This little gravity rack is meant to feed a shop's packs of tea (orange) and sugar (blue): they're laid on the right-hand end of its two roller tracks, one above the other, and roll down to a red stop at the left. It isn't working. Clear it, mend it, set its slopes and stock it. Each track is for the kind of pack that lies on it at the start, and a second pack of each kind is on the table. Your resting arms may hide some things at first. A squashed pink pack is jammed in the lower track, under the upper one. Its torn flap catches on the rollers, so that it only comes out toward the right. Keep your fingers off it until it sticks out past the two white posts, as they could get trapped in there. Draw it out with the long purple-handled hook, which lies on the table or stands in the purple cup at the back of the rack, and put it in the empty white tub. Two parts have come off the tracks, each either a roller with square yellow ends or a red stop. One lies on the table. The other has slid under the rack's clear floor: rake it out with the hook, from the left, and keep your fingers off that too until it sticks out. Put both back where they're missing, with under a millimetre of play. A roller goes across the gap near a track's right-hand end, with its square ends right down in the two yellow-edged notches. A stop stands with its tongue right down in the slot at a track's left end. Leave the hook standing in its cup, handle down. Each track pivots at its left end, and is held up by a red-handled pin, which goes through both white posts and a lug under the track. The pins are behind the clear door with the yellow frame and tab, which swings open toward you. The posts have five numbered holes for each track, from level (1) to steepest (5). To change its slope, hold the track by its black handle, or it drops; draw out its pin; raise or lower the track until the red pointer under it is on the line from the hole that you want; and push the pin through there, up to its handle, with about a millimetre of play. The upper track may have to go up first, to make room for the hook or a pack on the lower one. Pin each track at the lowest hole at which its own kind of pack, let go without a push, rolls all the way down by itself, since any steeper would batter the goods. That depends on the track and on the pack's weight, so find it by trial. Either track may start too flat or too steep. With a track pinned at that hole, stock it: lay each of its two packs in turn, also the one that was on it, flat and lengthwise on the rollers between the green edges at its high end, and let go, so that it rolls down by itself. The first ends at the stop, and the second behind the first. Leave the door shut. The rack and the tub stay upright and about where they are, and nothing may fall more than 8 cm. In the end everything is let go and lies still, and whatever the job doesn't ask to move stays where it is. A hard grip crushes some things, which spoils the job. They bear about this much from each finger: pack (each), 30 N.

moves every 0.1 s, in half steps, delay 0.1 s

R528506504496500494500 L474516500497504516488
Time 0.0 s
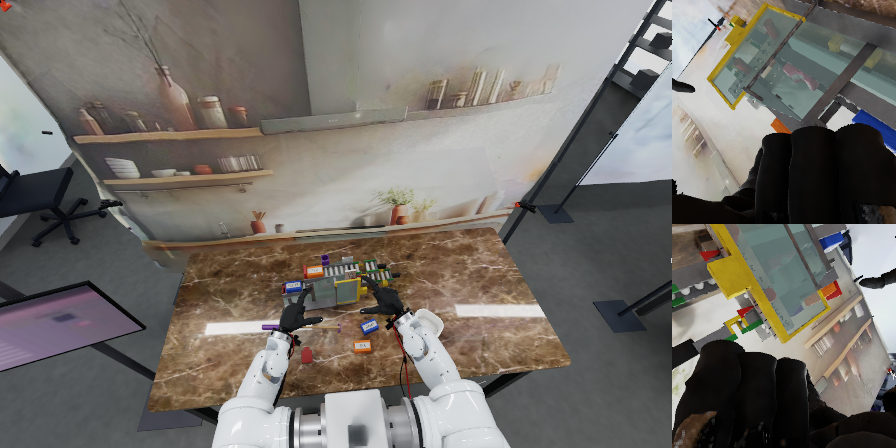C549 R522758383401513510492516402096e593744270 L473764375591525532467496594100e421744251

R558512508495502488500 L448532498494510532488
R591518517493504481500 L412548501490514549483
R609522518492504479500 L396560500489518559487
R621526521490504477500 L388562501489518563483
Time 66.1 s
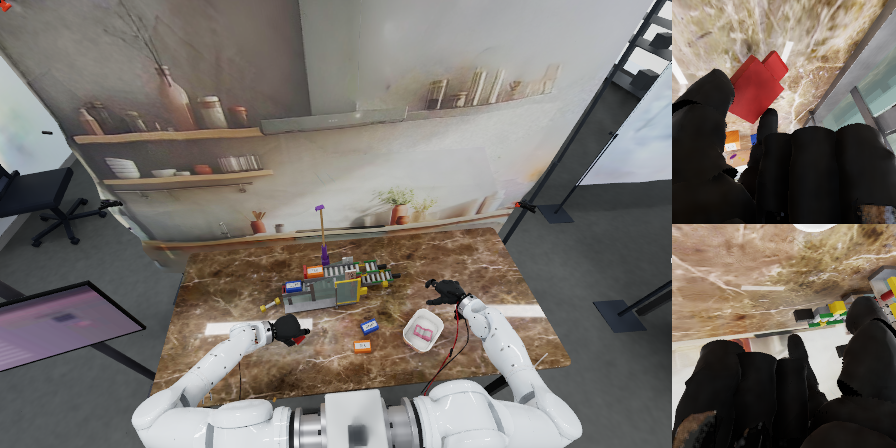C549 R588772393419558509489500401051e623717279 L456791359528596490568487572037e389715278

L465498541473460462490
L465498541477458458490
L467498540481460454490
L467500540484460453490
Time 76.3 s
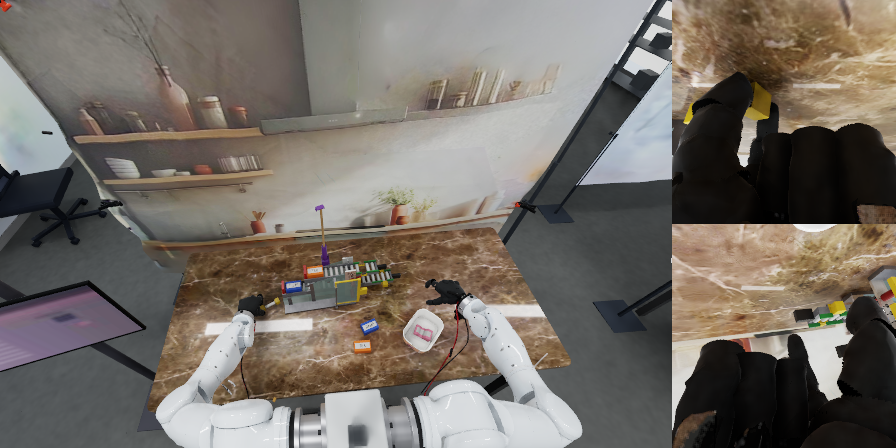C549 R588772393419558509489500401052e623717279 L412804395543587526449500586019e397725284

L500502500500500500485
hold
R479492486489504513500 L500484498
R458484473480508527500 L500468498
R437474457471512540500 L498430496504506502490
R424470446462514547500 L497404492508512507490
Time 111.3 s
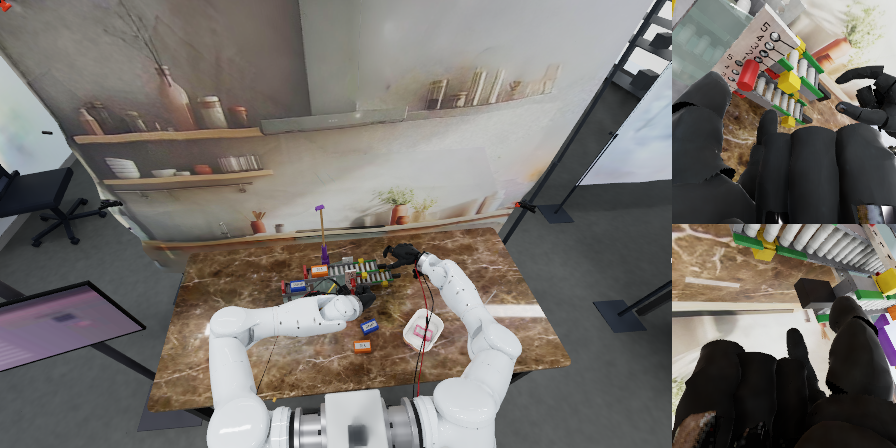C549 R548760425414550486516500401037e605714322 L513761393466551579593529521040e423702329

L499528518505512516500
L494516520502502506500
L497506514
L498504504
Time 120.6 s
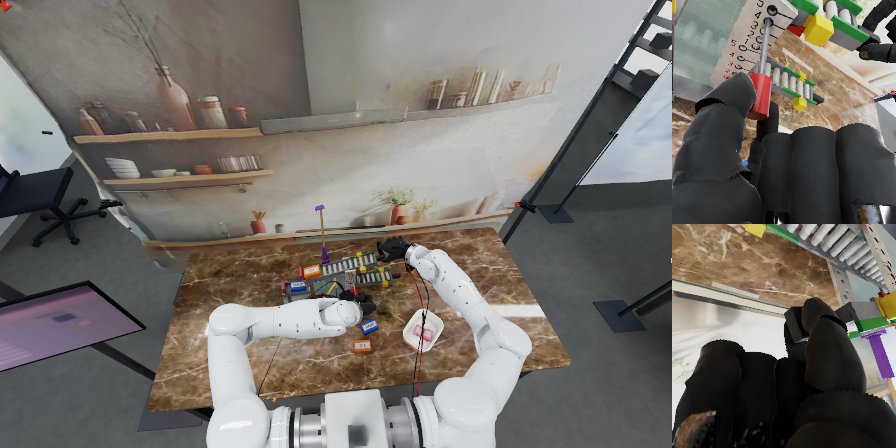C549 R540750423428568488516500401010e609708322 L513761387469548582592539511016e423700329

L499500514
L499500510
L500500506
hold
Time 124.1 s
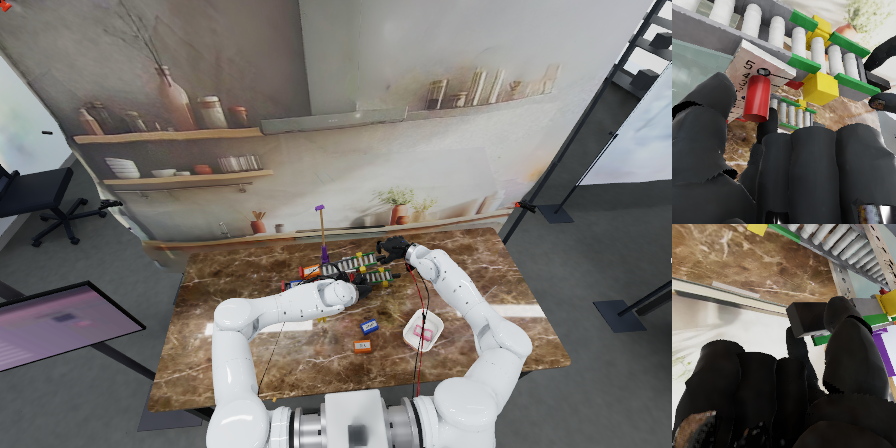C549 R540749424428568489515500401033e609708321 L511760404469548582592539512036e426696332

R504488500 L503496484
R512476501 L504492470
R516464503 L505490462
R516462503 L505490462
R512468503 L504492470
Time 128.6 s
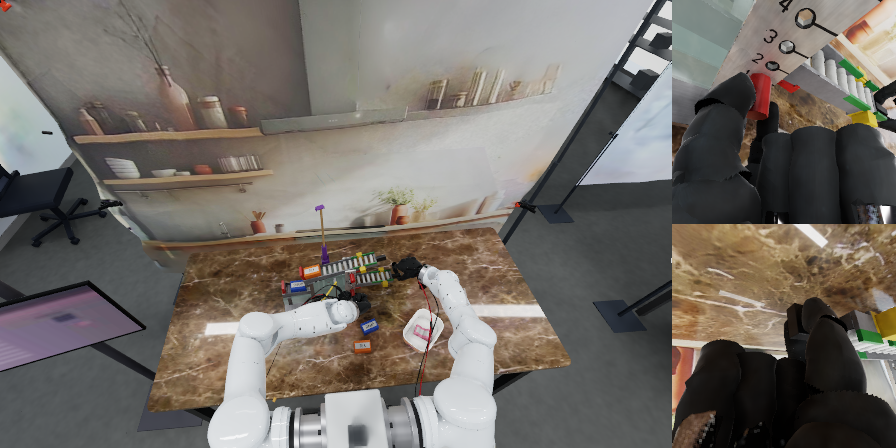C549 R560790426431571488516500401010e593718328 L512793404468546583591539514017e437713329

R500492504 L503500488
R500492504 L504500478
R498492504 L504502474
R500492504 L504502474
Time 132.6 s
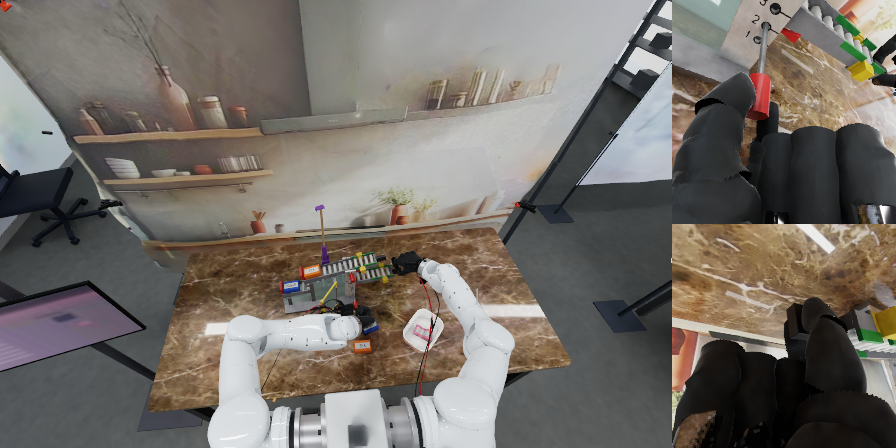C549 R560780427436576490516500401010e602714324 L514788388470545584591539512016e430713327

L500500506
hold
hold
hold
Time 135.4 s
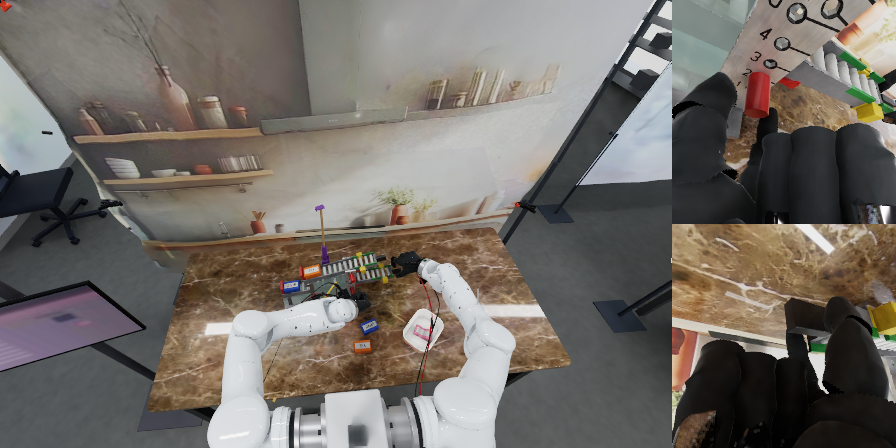C549 R560779427436576489516500401033e603714324 L512787403470545584591539512035e433710329

R514462503 L507490458
R512470503 L507494464
R508478503 L506496474
R520490477500506504500 L496466480491490489500
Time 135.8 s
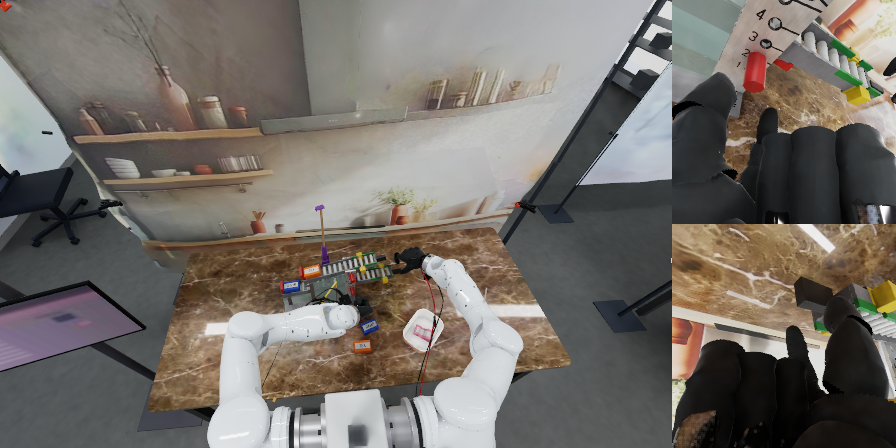C549 R562773427436576490516500401033e607711321 L513785396470545584591539512036e430710328

R536494455499512510500 L489436481482480479500
R558504424499516514500 L483396485475468466500
R563504409499518516500 L481374481471460458500
R570508399497520516500 L479362480469460456506
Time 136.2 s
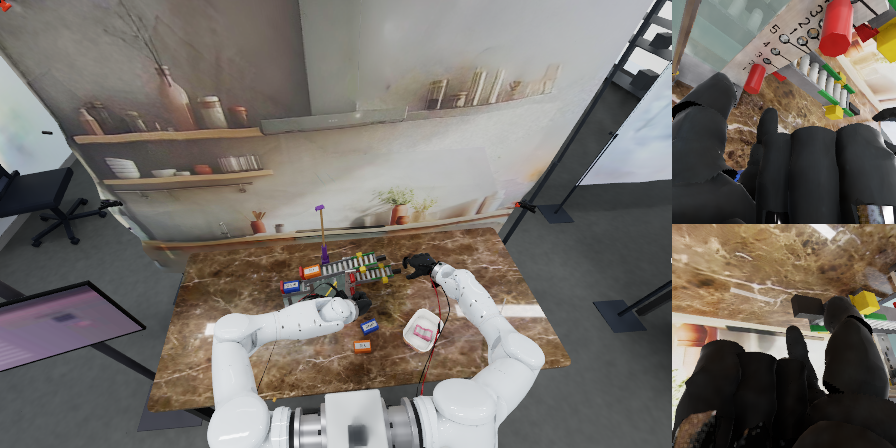C549 R571771417429570496507501400033e616709311 L510771392465563569594525524036e422709326

R564508399499520518500 L480366476467460455506
R557510412499516514500 L461382487469458456506
R548510425497514510500 L446402492469460456500
R534508446497510508500 L415438505469458457506
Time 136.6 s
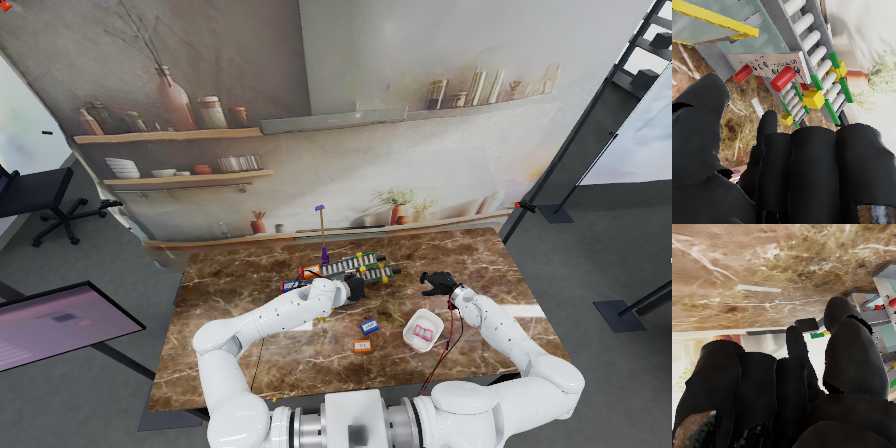C549 R583771399421561506493502400033e627701295 L504746388473588540587505548043e413708320

R523508460498506506500 L397462514469458457505
R510506479 L374488520469456459505
R505504490 L366496524469456457500
L360502523473454456500
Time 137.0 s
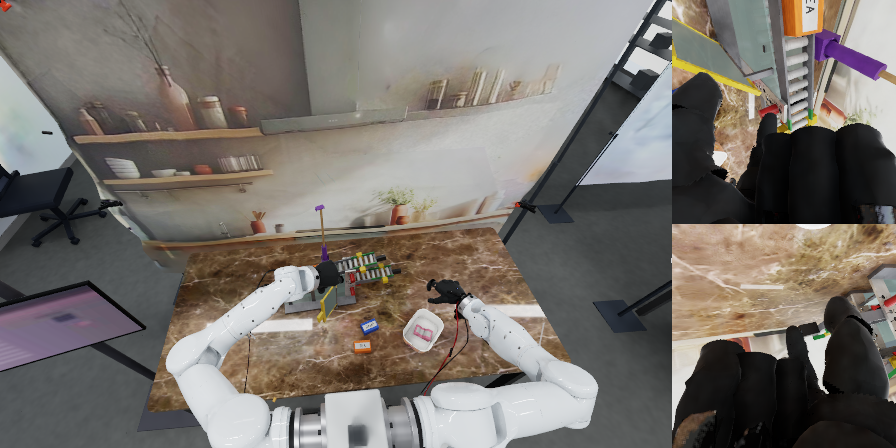C549 R588772393419558509489500401033e630697291 L483739390496599513569494572049e400708309

L356504525481452454500e446504416
L368518524482452452505e460508421
L378534525480452450505
L399562530482452452500
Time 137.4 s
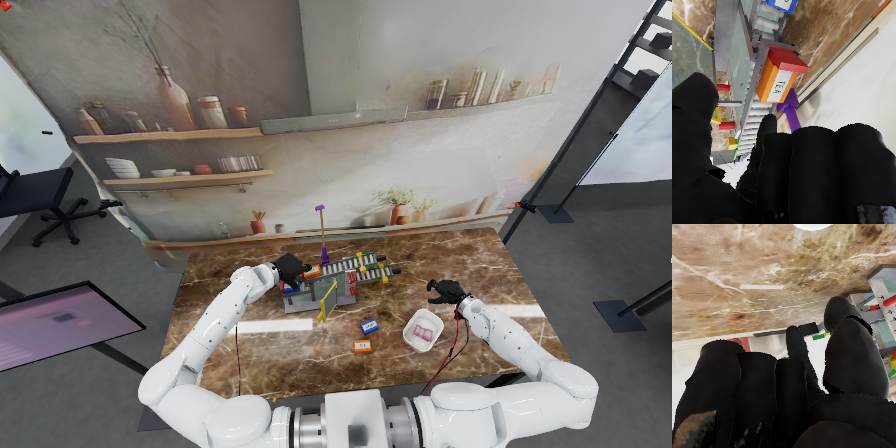C549 R588772393419558509489500401033e630697291 L457740395529596502538487592052e391708294

L417586534481452454500
L441612534480454452500
L453626538480454452500
L470614530483464463500
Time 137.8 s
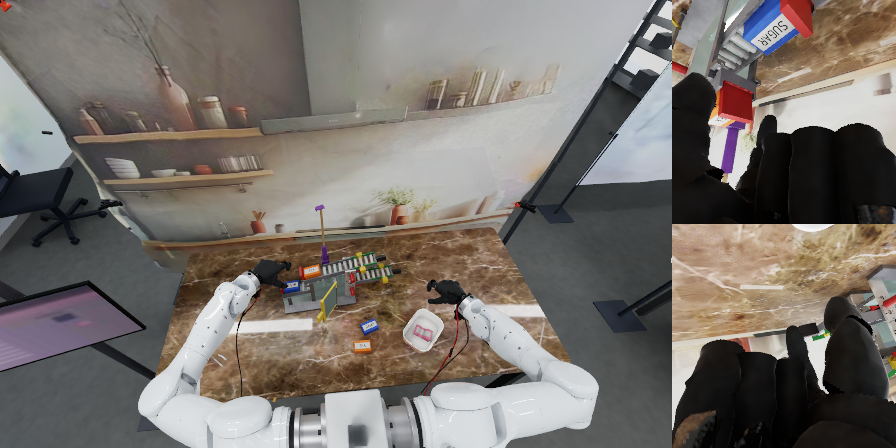C549 R588772393419558509489500401033e630696291 L443753403556583506505490599053e391713289

L478592522488474471500
L491556513493486483500
L500536502496496496500
L506514500
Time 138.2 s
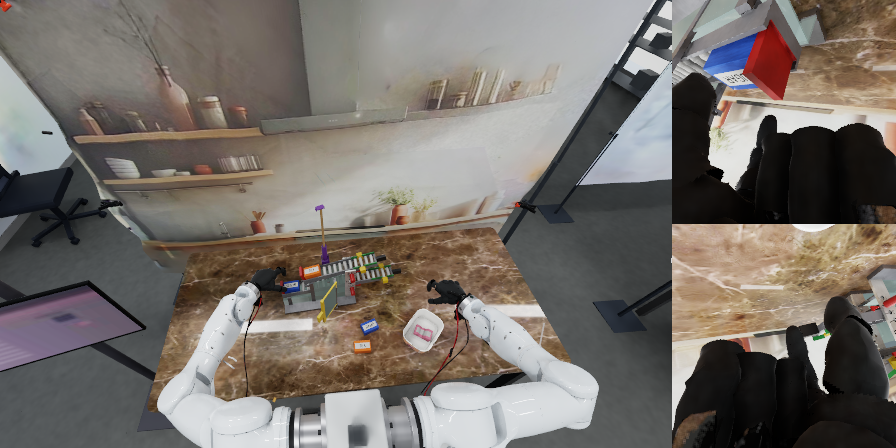C549 R588772393419558509489500401033e630696291 L438772408571570511484500599053e398722291

L506508498
L504504498
L504502498
L504502498
L504502498
hold
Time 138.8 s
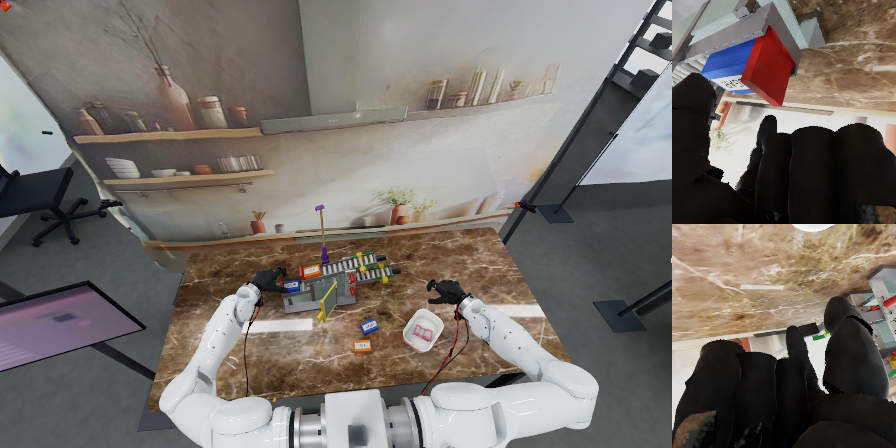C549 R588772393419558509489500401033e630696291 L438773408571570511484500599053e398722291

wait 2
L502510500500502500500
L504522502500504500500
L502530504
L502532504
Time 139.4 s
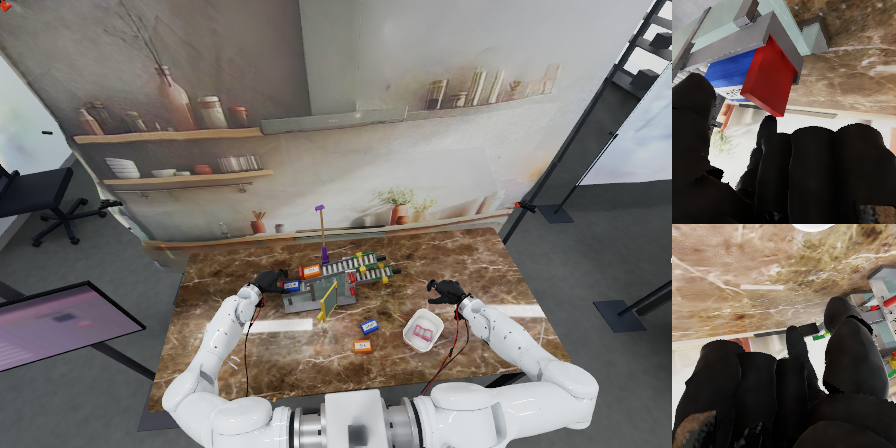C549 R588772393419558509489500401033e630696291 L439776408571570510486500599053e400723292

L502528502
L502522502
L500512502500500500460
L498504502500500500460
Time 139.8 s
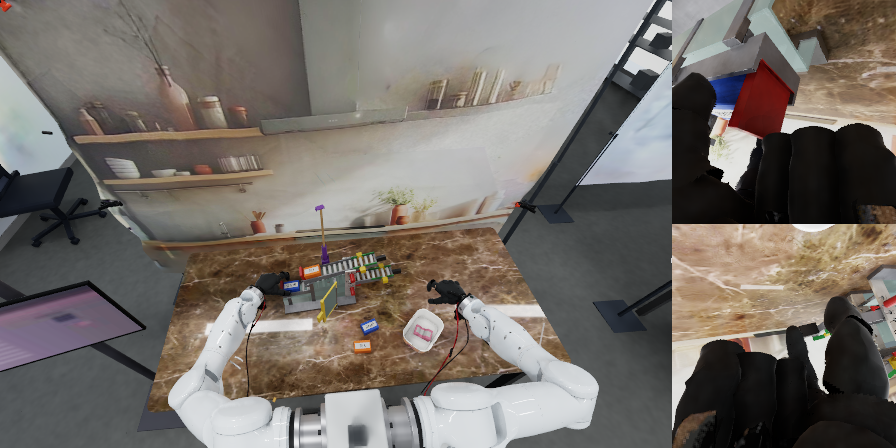C549 R588772393419558509489500401033e630696291 L440781408571570510487500599046e402725294

L496500502500500500464
L498500500500500500464
L498500500500498500464
hold
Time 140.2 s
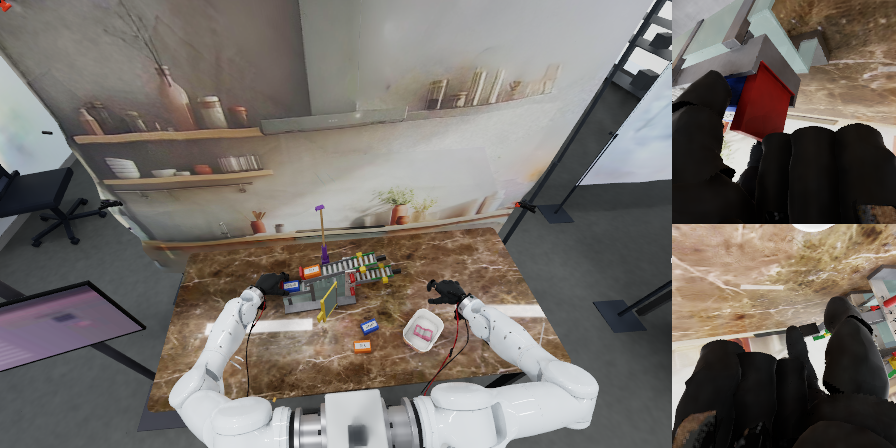C549 R588772393419558509489500401033e630696291 L440781408571569510487500599039e402725294

hold
L496500500
hold
hold
hold
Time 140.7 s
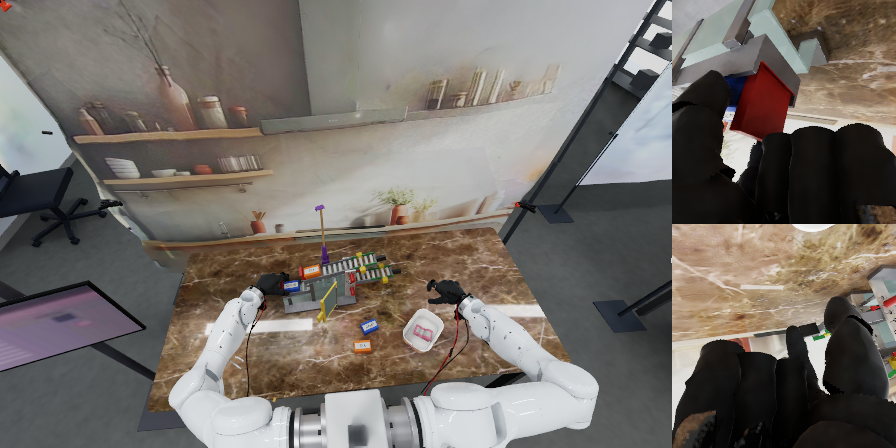C549 R588772393419558509489500401033e630696291 L440781408571569510486500599039e402725294

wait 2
R475482492494496496500 L502488502
R447462484491492489500 L506476502
R413434477489488487508 L506474502
R394420472485484485508 L508478503
R384412471485482485508 L506456496498502498490
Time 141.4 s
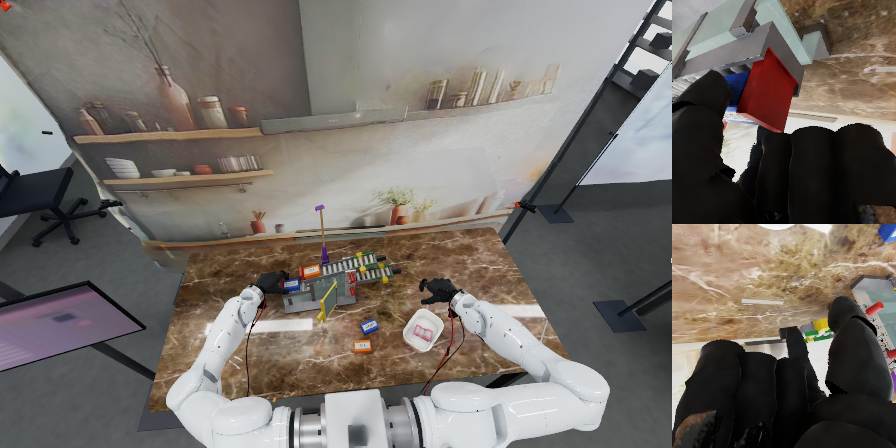C549 R576764389424565499494492401038e631691290 L440778408571570510486500599039e400724293

R386410471485482485506 L505428490496502494490
R388412471485482483507 L503390486499500492490
R386410473487482483506 L504372480497500492490
R386408473487482485507 L506360478497502492490
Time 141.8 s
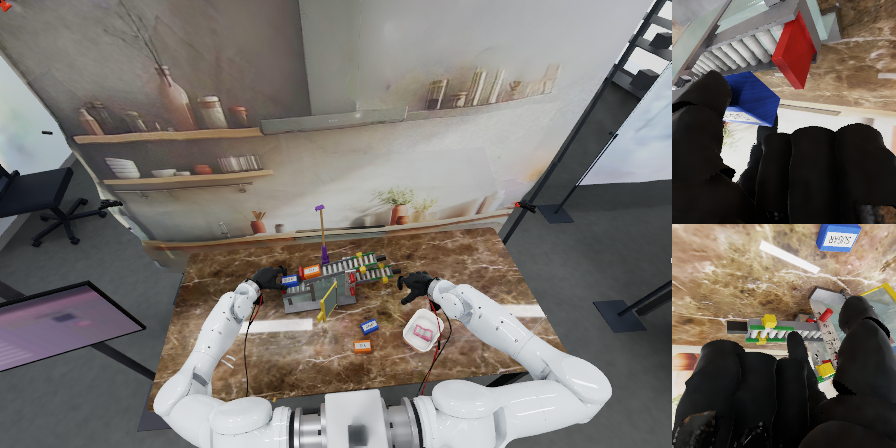C549 R555749381435573481503478403047e630691294 L441763405574567507485505599039e395719290

R386408473487482485506 L506358478497502492490
R413438479493486489505 L510364479497500492490
R439468485498490496500 L514370477497500492490
R471502488e483522519 L536404473497502492490
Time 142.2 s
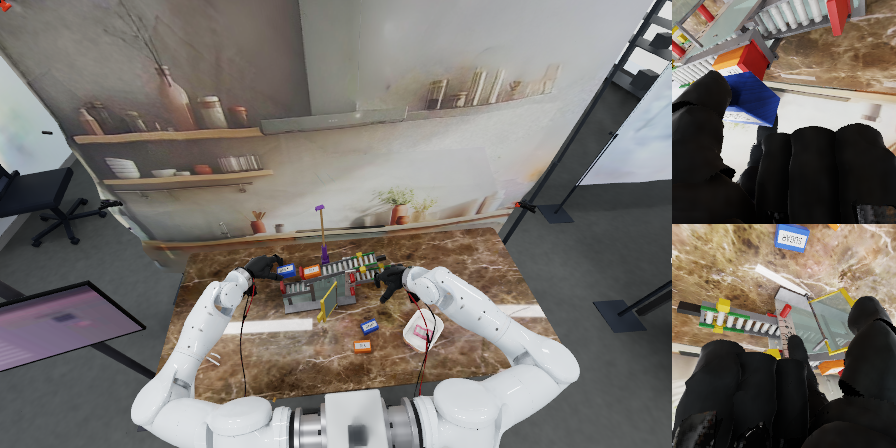C549 R536736376444577468510469406053e624698306 L442737400578562504485512598039e389711286

R485516491e492518503 L554434470499500492490e497498492
R494514494 L585484460495502490490e507520492
R498504498 L606514456495502490490
L620538449493504489490
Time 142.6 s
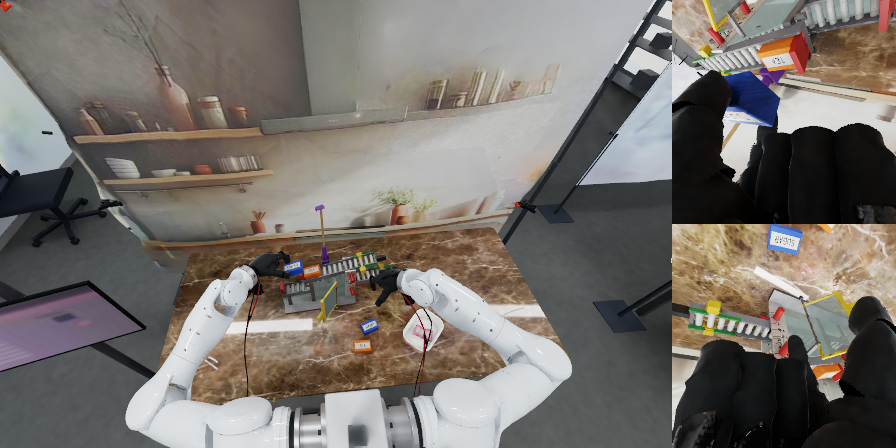C549 R533738374445577467511468406054e622700308 L453728394582557503485516598039e388711284

L626544448493504489490
L628546448493502489490
L628544448493502489490
L628544448493504487490
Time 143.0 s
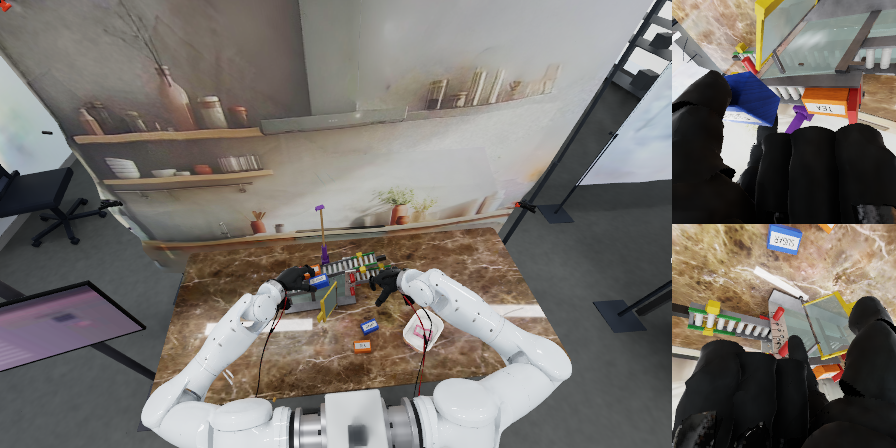C549 R533738374445577467511468406054e622700308 L473736386585553501485521597039e392718284

L626544448493504487490
L627544446493502487490
L629542446493502487490
L612536453493504489490
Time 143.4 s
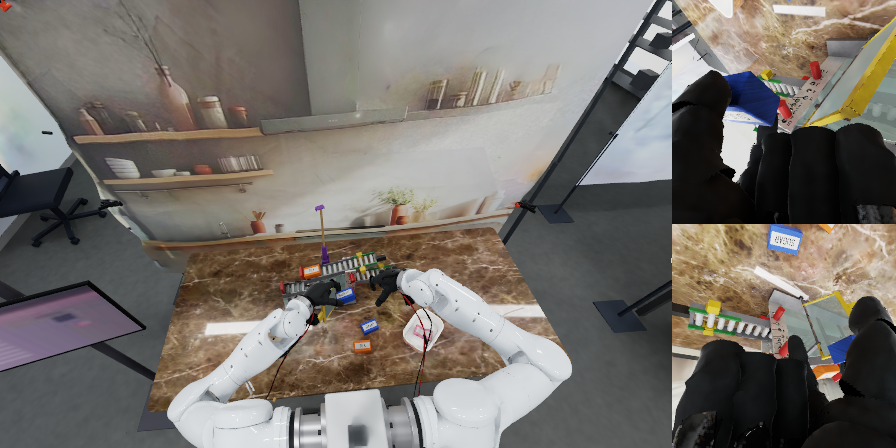C549 R533738374445577467511468406054e622700308 L500746375589545499487527595039e404730286

L593530461495504492490
L564522475496502494490e546534496
L550516478e537526493
L525506490
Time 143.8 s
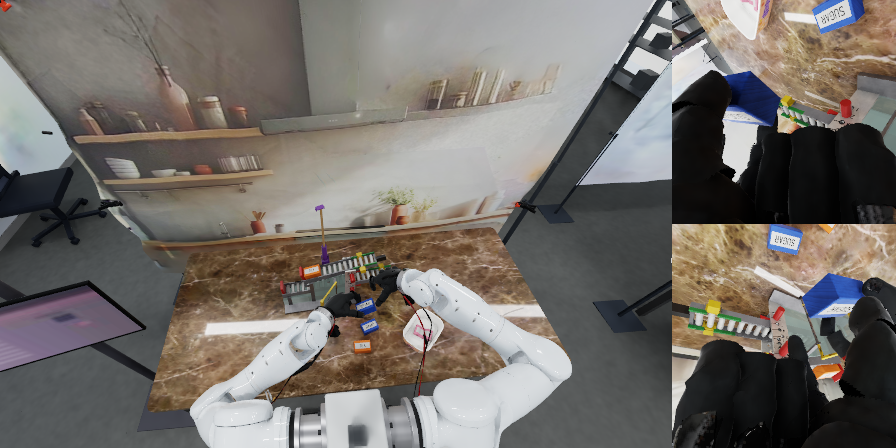C549 R533738374445577467511468406054e622700308 L515752369591541496490531595039e413738287

L512500495
L504496500
L504496500
L504496500
L504496500
L504496500
hold
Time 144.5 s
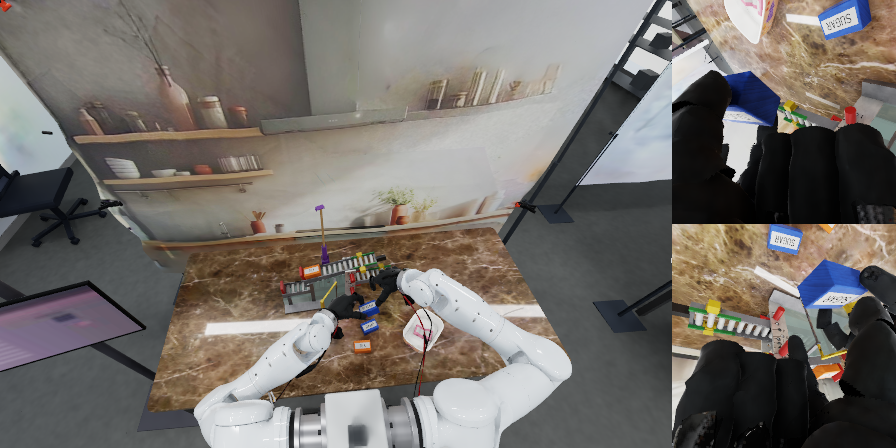C549 R533738374445577467511468406054e622700308 L518753368591541496490532594039e415739286

hold
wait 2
R496516494
R491530487500502498500
R489542481
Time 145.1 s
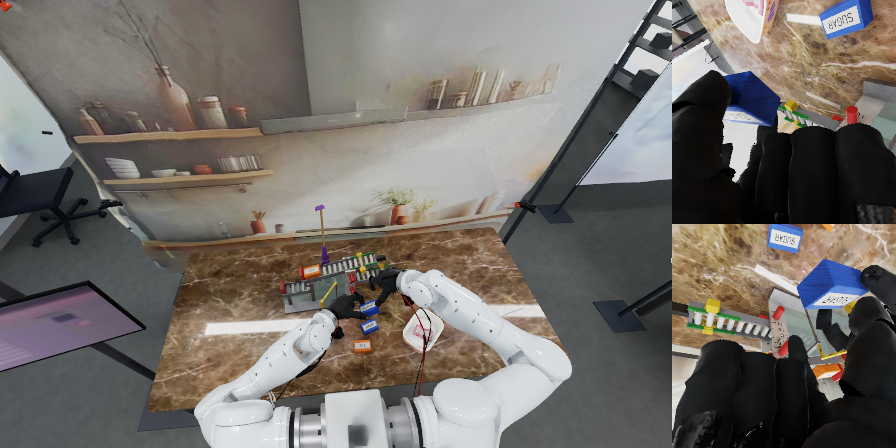C549 R532739374445577468511469406054e622701307 L518752368591541496490532594039e415739287

R489544481
R493538483498500500496
R495530486
R497516492500502500460
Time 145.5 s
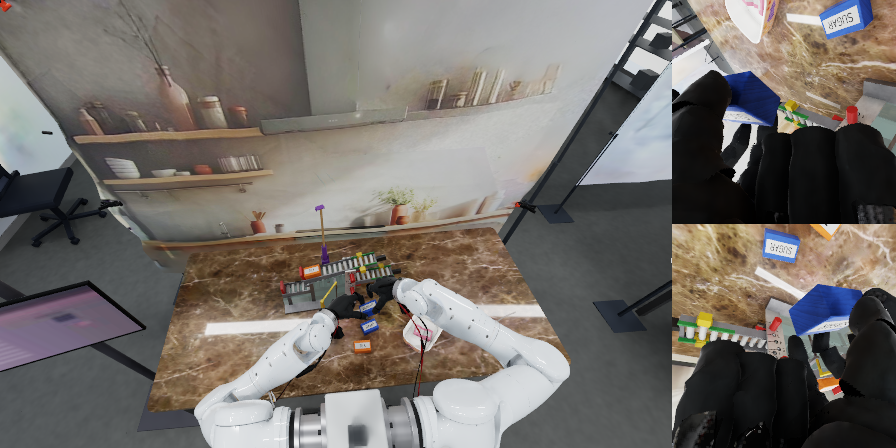C549 R531746371446578468511469406054e622703306 L518752368591541496490532594039e415739287

R498508496498502500460
R500504498498500500465
R500504498498500500465
R500504498500500500465
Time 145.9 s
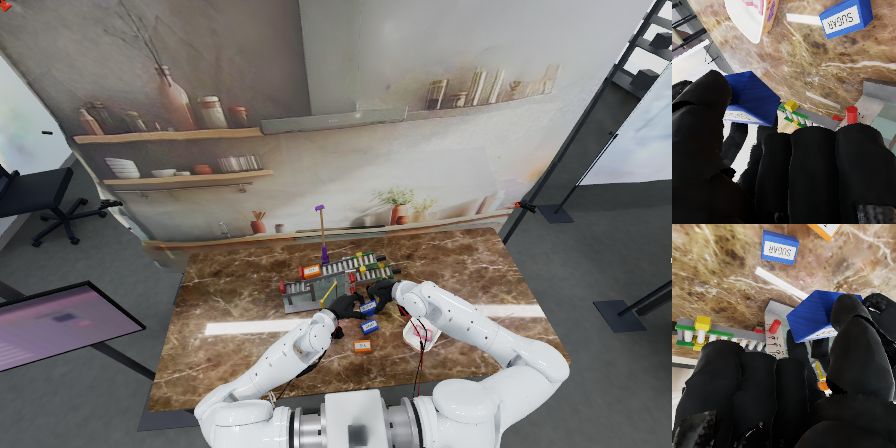C549 R530748371445578468510469406038e622703306 L518753368591541496490532594039e415739287

R500504498
hold
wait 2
L500500500500500500521
L500500500500500500521
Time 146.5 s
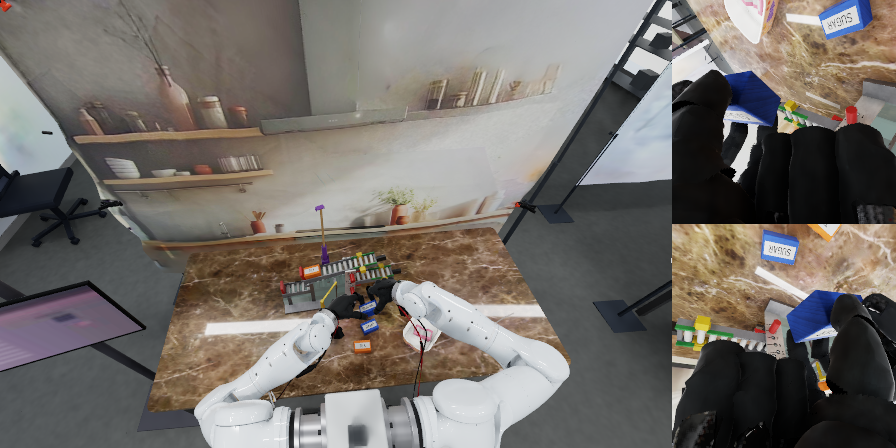C549 R530748371445578469510469405038e622703306 L518753368591541496490532594039e415739287

L486486503500500500518
R500496502 L471476506
R527494518504500504490 L459468511
R552496534507500509490 L457468511
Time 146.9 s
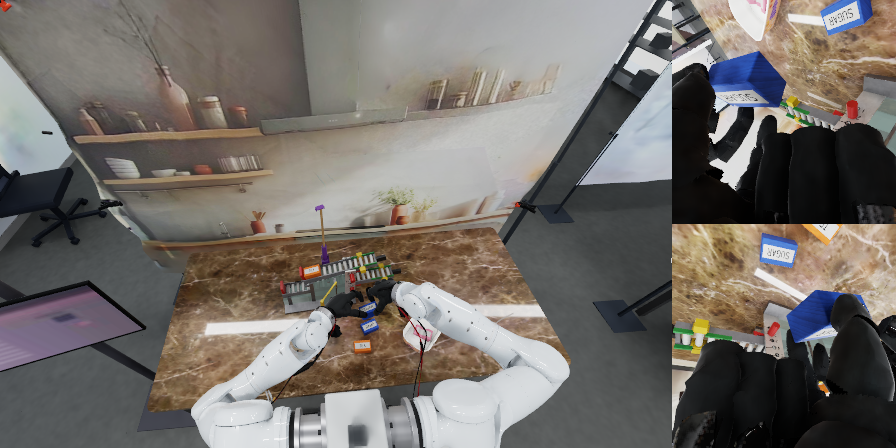C549 R530749370445577468511469406038e623703305 L516749368592540495491532594054e413738287

R582500554509504511490 L465476511
R596504562511502515490 L473484510
R590512575513504515490 L455494507502498502500
R578522580511504515490 L433500509504496504500
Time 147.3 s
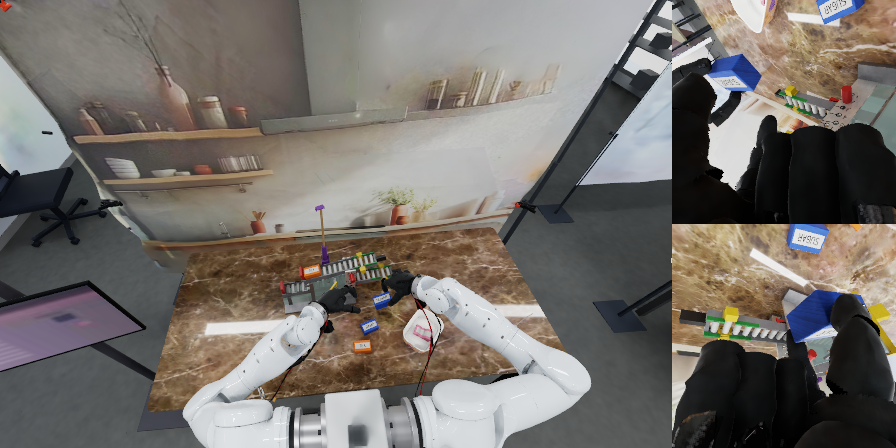C549 R545748381438574473514477404038e627698299 L509744370592540496491531595054e408735286

R549532588511502517490 L401508512505494508500
R528542598513504517490 L383506513507494509500
R508552603511502517490 L371508514507494511500
R500556606511502517490 L371508512507494511500
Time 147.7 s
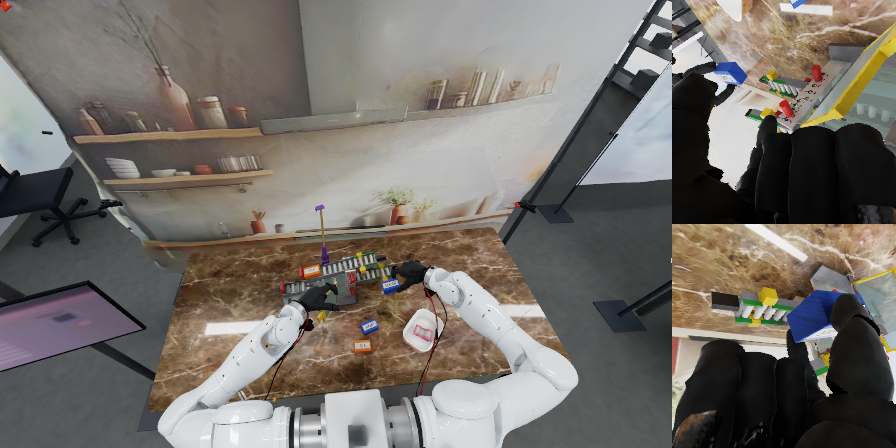C549 R554755399430568480516488402038e623704303 L491743372590543500488526596054e398727278

R495556610513502517490 L371512514507492511500e454444444
R495556610513504517490 L371518514507492511500e460444449
R493546586507504515490e417542562 L375530512507494511500
R491536562505502510490e428528549 L375540510507494511500
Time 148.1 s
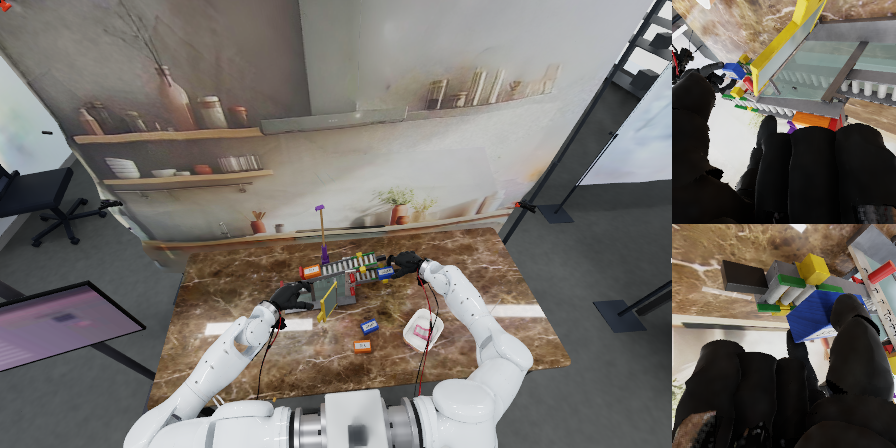C549 R552767419422561485517498401038e609716316 L467744374588548506484518597054e389716268

R487516533504502506490 L379552511505492510500
R485508511 L381562511505492510500
R490500503 L383568509505494510500
R494500502 L381570509505494510500
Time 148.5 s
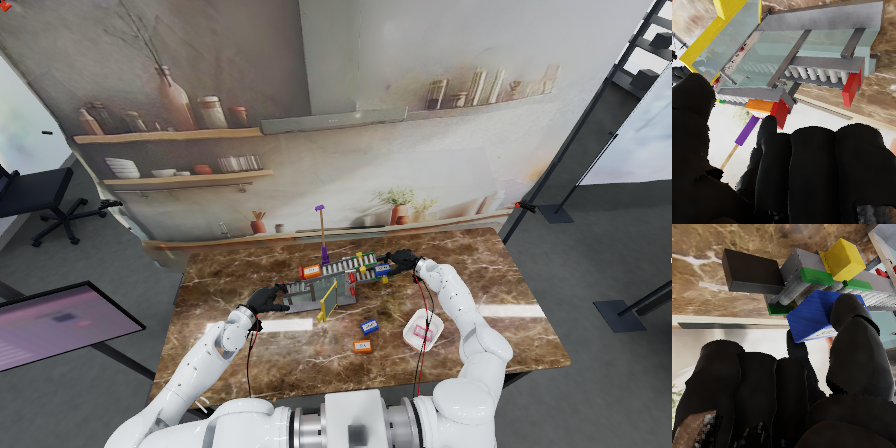C549 R550771425420559487516500401038e601719321 L447751376585551511481511597054e385708264

L383568509507492511500
L383568511507492511500
L401562506504494506500
L415550507504494506500
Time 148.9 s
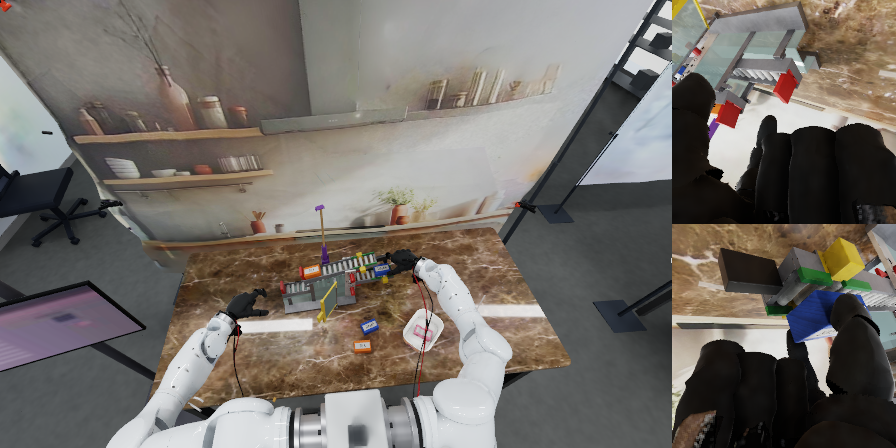C549 R549771425420559487516500401038e600719321 L422764378581556518477503597054e385710263

L439536505504496504500
L456528505502496504500
L476516502
L490508499
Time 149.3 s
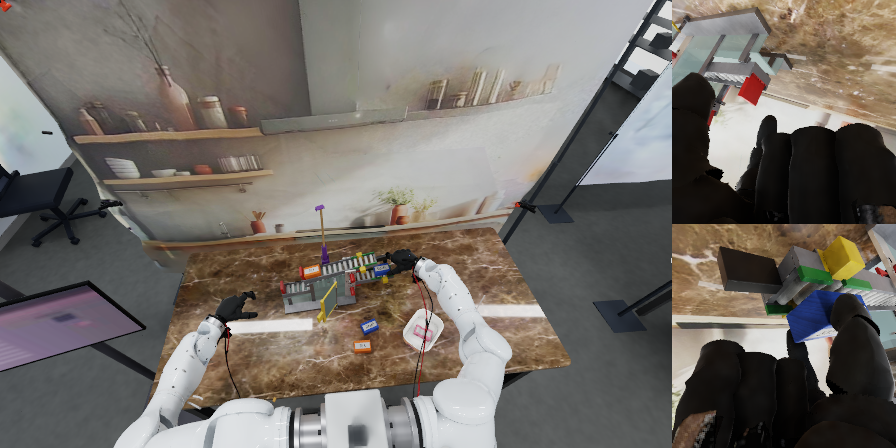C549 R549771425420558487516500401038e600719321 L412770380579558521475499597054e387713264

L498504498
L498506498
L496506498
L496506498
L498504498
hold
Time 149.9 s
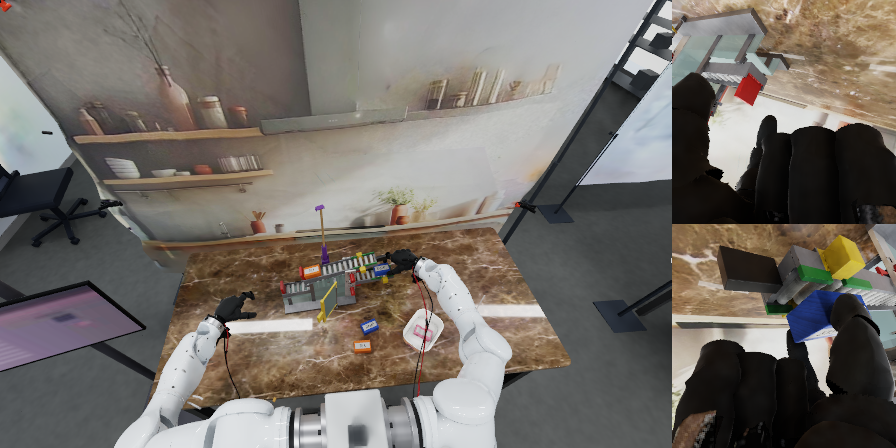C549 R549771425420558487516500401038e600719321 L411771380579558521474499597054e387713264

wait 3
R502502500498502498490
R504504500496504496490
R502506498
R502510498
R502514498
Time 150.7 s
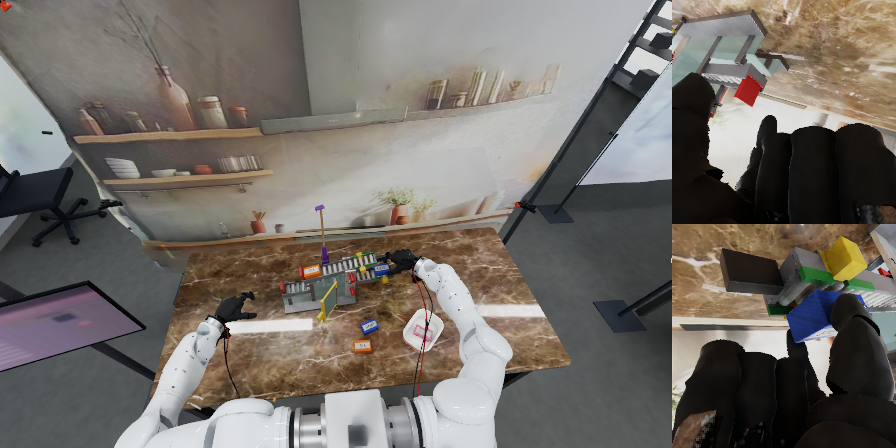C549 R549771425421560488515499401038e600719321 L411771379579558521474500597054e387713264

R502514498
R500508498
R500504498
hold
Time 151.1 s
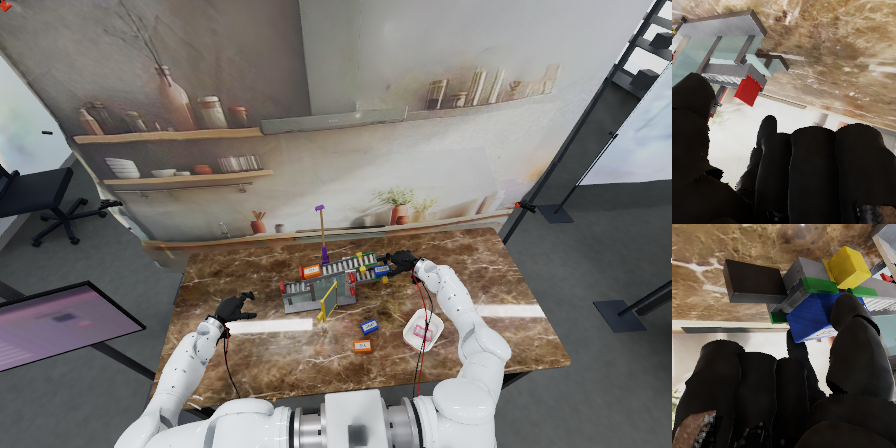C549 R549773425421560488514499401038e600719321 L411771379579558521474500597054e387713264

hold
R500502500500500498529
R500502500500500498529
R510486501500500500523
R520472504500500500505
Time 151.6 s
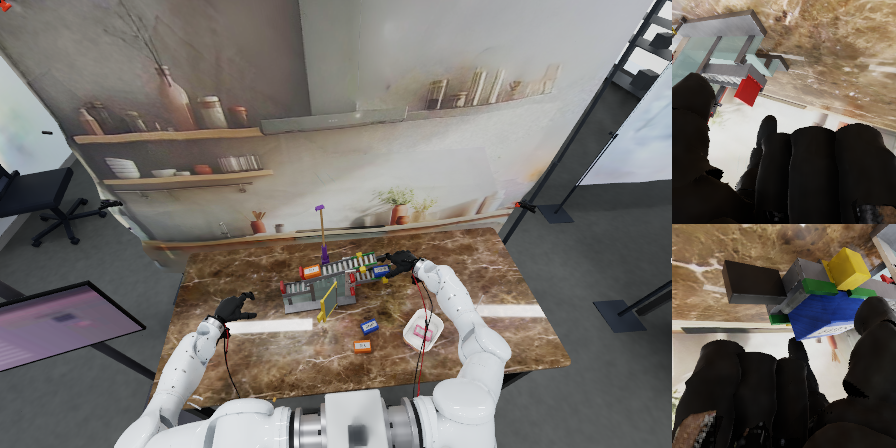C549 R549773425421560487515499401059e601719321 L411771379579558521474500597054e387713264

R524470472505496486500
R521476437508492475500
R507496406511488465500
R494508393511484459500
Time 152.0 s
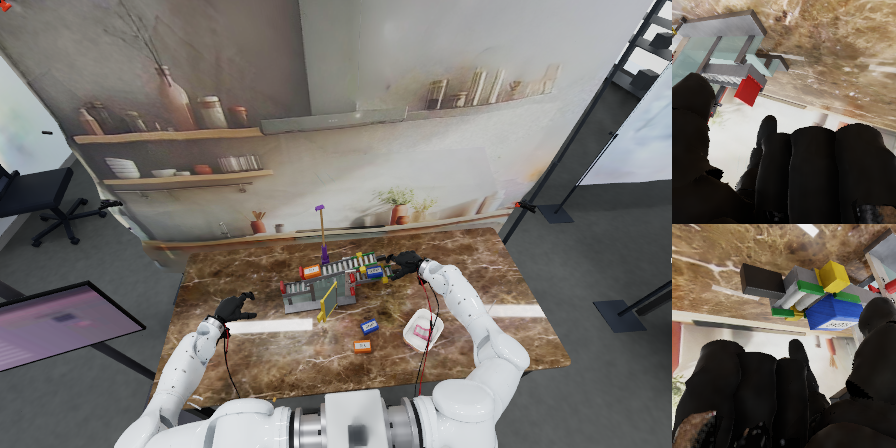C549 R554768418429570489517501401062e610716314 L411771379579558521474500597054e387713264

R471528387511482459496
R458540394511484459500
R442556397509484459500
R433562405509484459500
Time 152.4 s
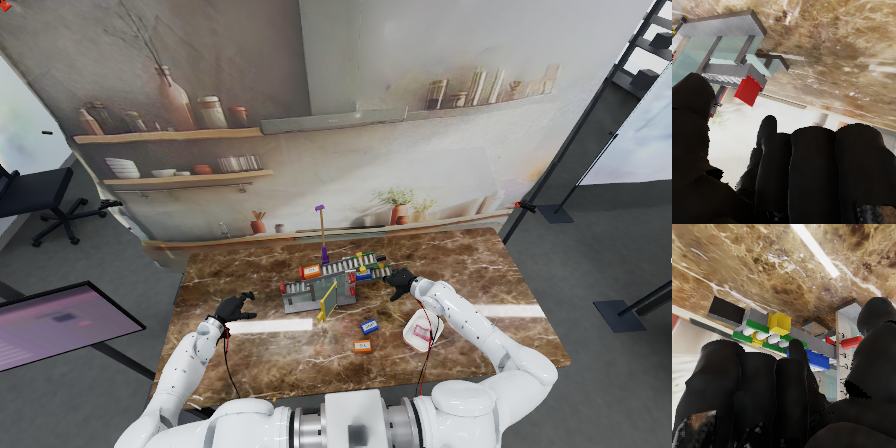C549 R550774398456589490527503404061e619712304 L411771379579558521474500597054e387713264

R427564406509486459500
R425564408511486461500
R439556429506488470500
R458550447504490480500
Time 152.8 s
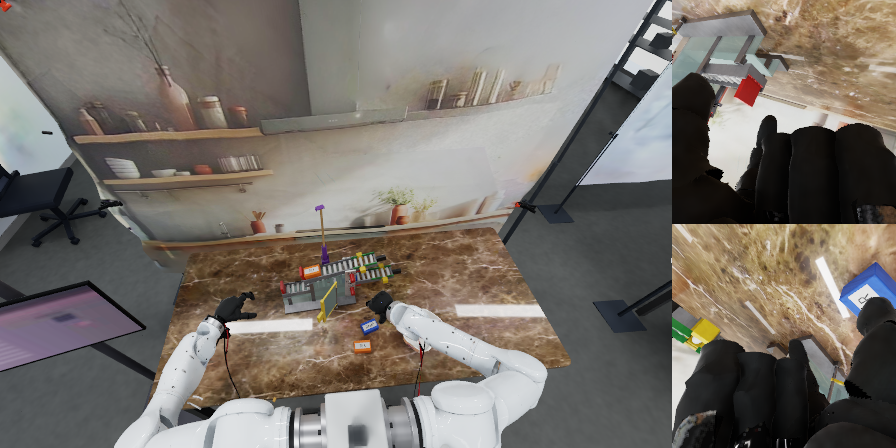C549 R537786381485599496537502407061e616717304 L411771379579558521474500597054e387713264

R484536477503496490500e482526495
R495530488e489520491
R504516500
R502506502
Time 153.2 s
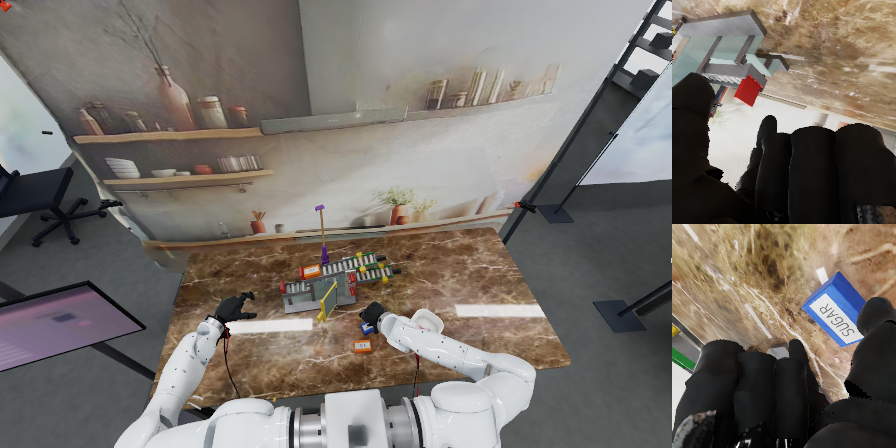C549 R533793376492600497539500408061e613722304 L411771379579558521474500597054e387713264

hold
hold
hold
hold
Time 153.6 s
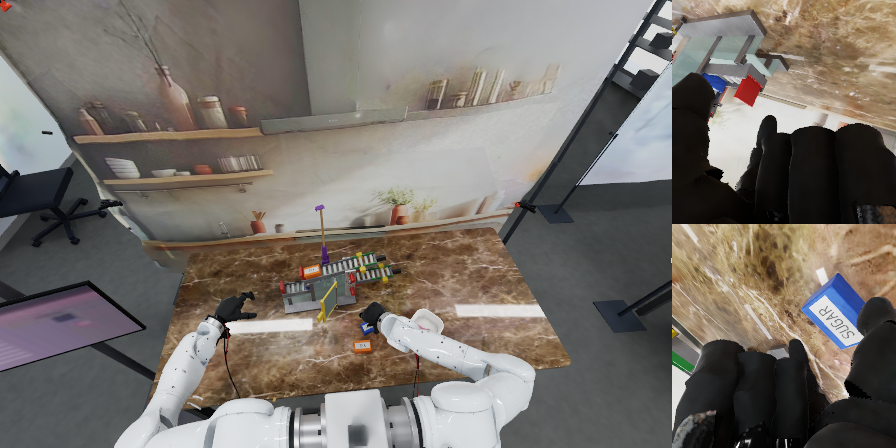C549 R533794376492600497539500408061e613722303 L411771379579558521474500597054e387713264

hold
hold
hold
hold
